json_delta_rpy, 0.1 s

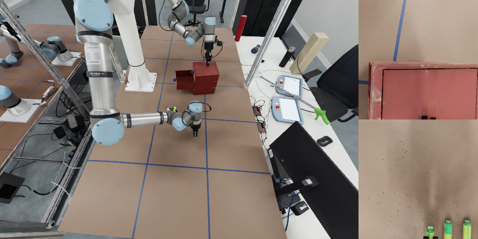R 512 -567 36, 8 0 -100, 1 100 0, 9. L 596 -12 232, 6 -42 -90, 14 -89 43, 8. Camera 431 -1133 1009, -4 58 -82, 100 6 0

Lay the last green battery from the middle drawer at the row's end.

{"right": {"position": {"x": 0.0, "y": 0.0, "z": -1.4}, "grip": 0.00}}
